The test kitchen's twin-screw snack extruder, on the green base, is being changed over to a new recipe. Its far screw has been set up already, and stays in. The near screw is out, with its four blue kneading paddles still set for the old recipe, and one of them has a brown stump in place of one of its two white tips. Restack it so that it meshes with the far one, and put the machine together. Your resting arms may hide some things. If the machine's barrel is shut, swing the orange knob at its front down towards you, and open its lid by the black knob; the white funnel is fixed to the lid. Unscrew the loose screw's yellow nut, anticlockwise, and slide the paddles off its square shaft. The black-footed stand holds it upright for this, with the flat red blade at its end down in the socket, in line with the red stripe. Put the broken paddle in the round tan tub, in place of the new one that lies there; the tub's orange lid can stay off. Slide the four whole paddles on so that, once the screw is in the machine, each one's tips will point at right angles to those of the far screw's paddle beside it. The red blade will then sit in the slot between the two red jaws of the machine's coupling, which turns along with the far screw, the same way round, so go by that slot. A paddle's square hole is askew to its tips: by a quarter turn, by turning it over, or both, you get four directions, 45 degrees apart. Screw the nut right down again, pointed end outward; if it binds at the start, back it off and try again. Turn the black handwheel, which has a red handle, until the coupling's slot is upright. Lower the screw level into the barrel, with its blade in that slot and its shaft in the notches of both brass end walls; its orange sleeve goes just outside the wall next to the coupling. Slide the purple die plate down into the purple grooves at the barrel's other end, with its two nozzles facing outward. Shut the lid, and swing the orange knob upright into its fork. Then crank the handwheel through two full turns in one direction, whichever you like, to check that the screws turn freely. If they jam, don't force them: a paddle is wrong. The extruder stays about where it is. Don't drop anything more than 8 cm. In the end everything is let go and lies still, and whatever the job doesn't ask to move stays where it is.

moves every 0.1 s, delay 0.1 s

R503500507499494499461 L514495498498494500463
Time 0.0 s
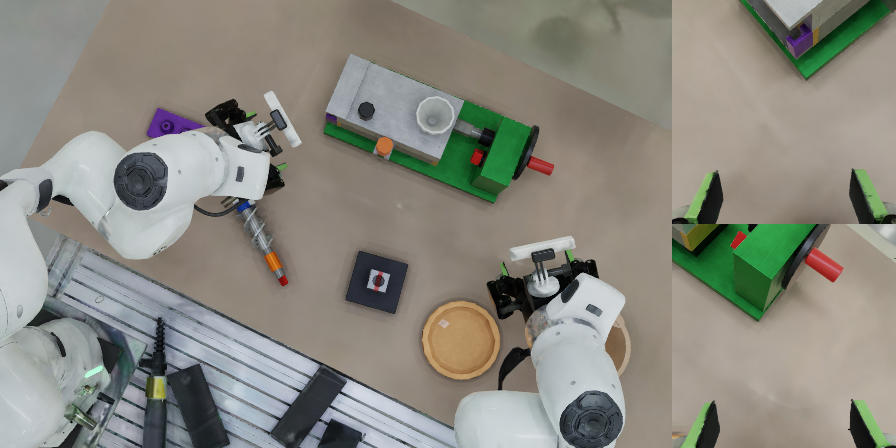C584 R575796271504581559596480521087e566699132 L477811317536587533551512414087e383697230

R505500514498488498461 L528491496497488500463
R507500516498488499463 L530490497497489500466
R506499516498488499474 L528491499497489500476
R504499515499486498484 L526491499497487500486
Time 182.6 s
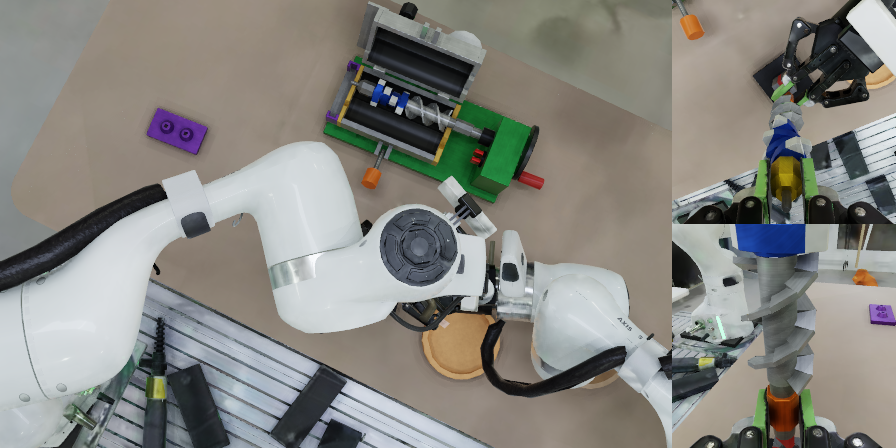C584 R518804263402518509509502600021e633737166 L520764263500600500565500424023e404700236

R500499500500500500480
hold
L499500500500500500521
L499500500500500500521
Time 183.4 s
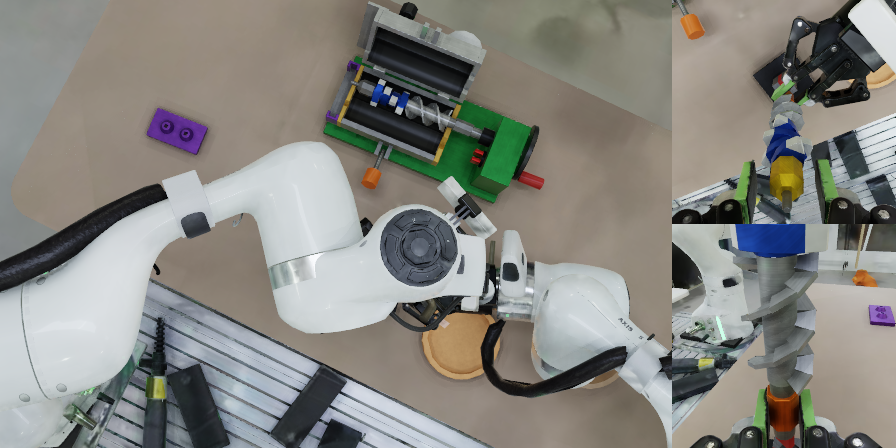C584 R518803263402518509509502600021e633738166 L520763263500600500565500424044e404700236

L499473500
L492482503500498500500
L486487506499496500500
R501487501501503496490 L473486510499494500500
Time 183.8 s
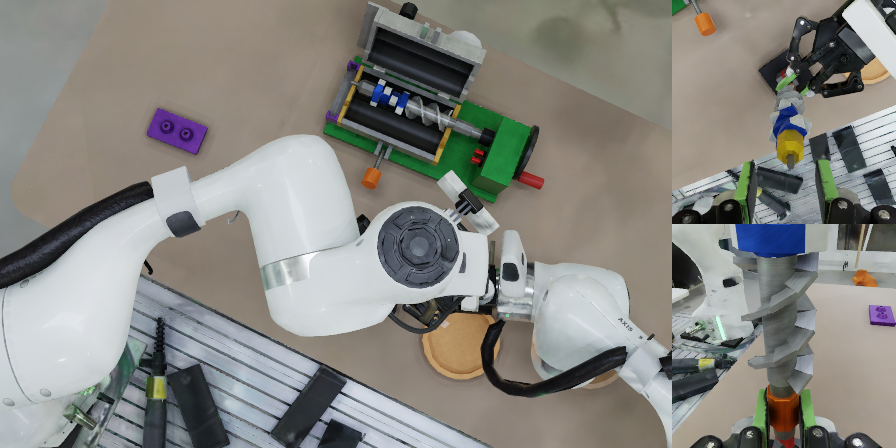C584 R518803263402518509509502600021e633737165 L518754263500600500567500426044e403700235

R501473502503507492490 L465492510500494500500
R502464501503509488490 L464503510500494500500
R501480498501505492490 L480503506500496499500
R502482502501504494490 L480500507500496499500
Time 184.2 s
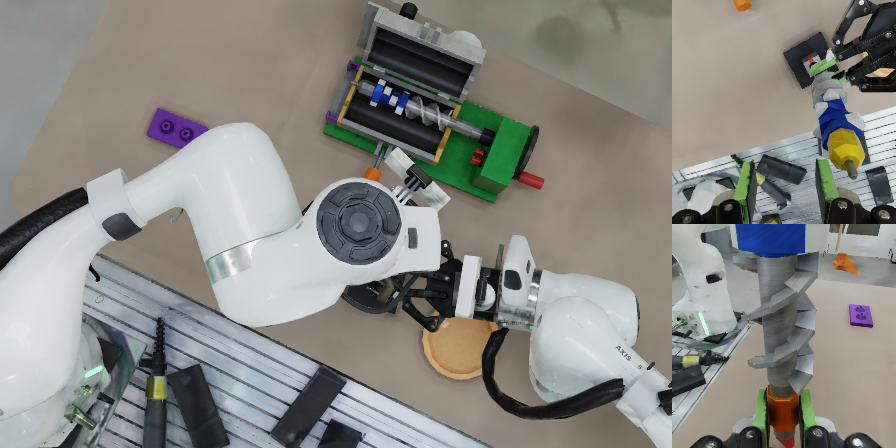C584 R518793264406528517517497598021e629729158 L505751268500600500573500432044e394698229

R503476506503506493490 L475500508500494500500
R503465506504508489490 L464501512499492500500
R501480500501505492490 L477499506500496499500
R503484504501505493490 L479501505500497500500
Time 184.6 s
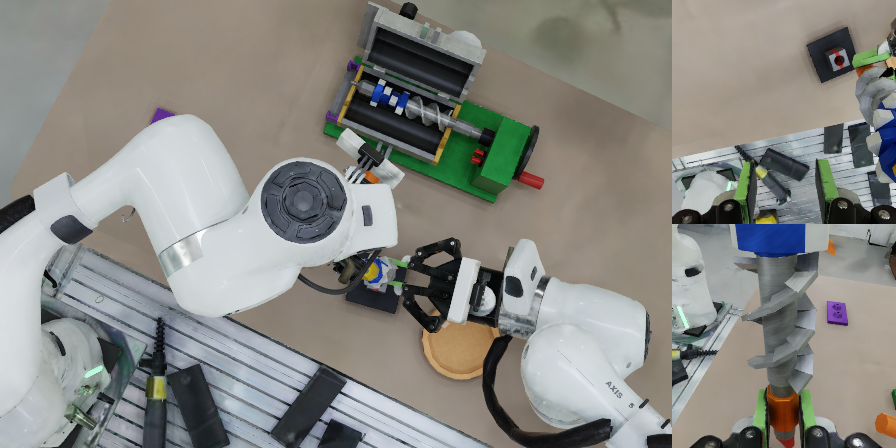C584 R519783265411538526524490597021e623720150 L494750271500600500579500439044e387698224

R507477509503506493490 L475502508500494500500
R507466510503507489490 L464500513500492500500
R502482505501504492490 L477498506500496499500
R505485509501505493490 L480501504500497500500
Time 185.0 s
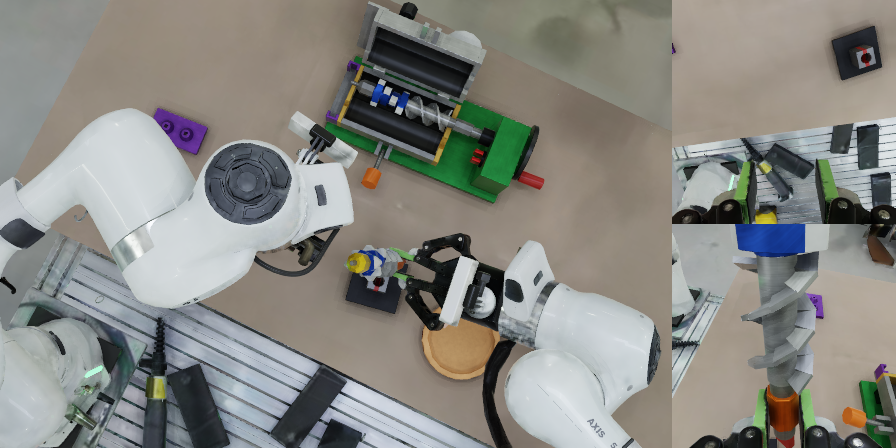C584 R521773268418546534530484594021e615713142 L483750275500600500584500446044e380699218

R509479513502506492490 L476502509499494500500
R510469517502507488490 L464500514500492500500
R503483509500504492490 L476498506500496499500
R507488513501504493490 L479500504500497500500
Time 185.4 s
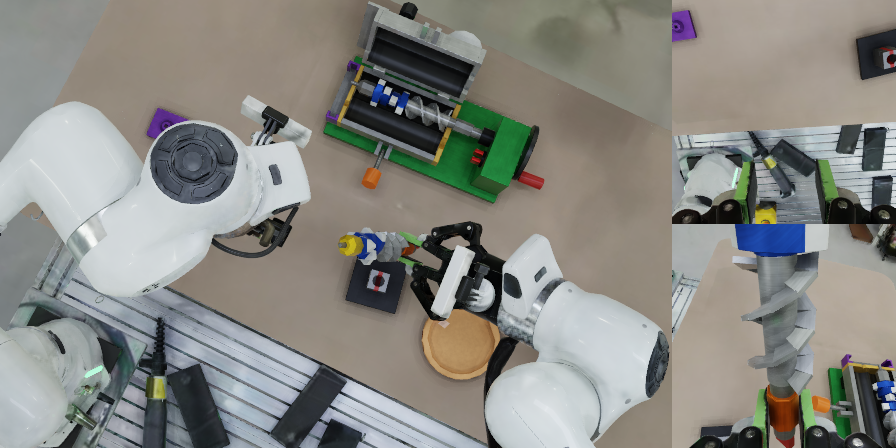C584 R523764273427555542535477591021e606708138 L473750279500600500588500453044e375700214

R513485518503505491490 L475502508500494501500
R515476524503508488490 L464500513500492500500
R505486515500505493490 L477499506501496499500
R509493517500504493490 L479501506500497500500
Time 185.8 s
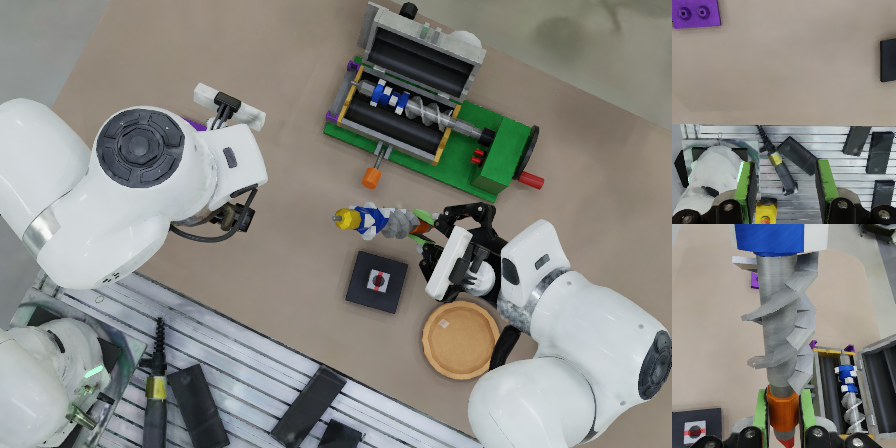C584 R527757280438561549539470587021e597704137 L462750282500600500592500460044e370702209

R516494523502505491490 L475502510500494501500
R518489531502507488490 L464500513500492500500
R506494519501504493490 L476498506501496500500
R510501519501504493490 L479500505501497500500
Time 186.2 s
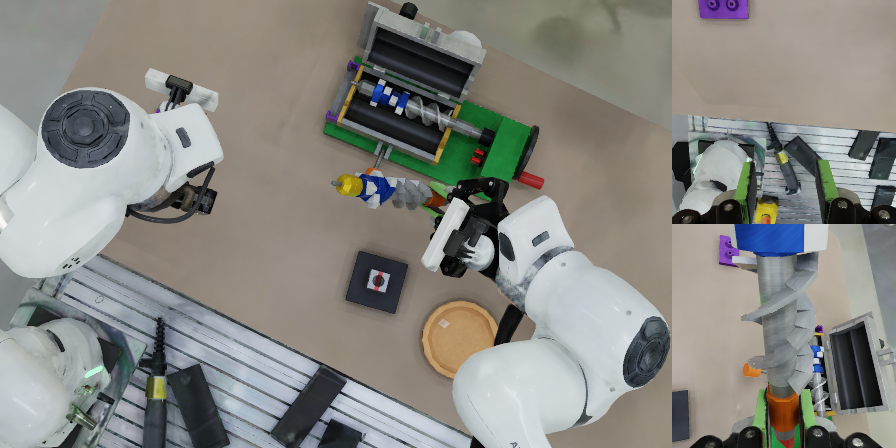C584 R532754289450567554541463583021e589701140 L451750285501600500595499468044e367703205

R516505523501505491490 L475501510500494501500
R519507532502507487490 L464500513500492500500
R507504522501505492490 L476499506500496500500
R508509517501505493490 L479500505500497500500
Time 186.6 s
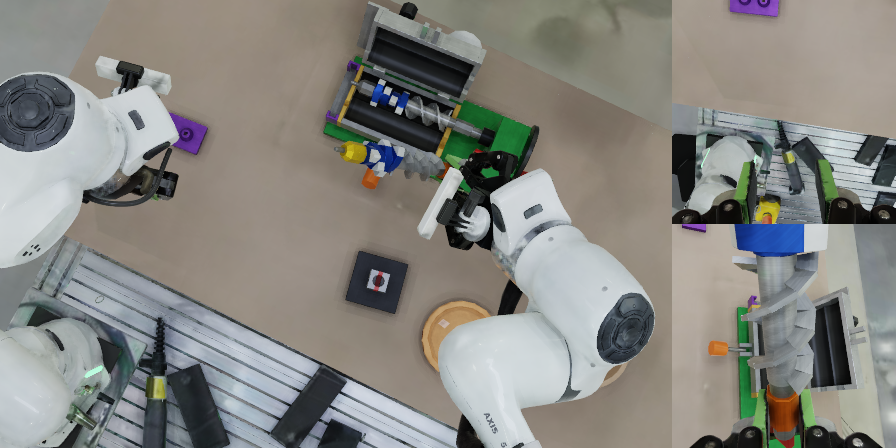C584 R538756298463572559541456580021e581699146 L440749289500600500597500476044e364705202

R513514517501505491490 L474501510500494501500
R516521526502507488490 L464499513500492500500
R506514519502504493490 L477499506501496500500
R507515515501504492490 L494500501
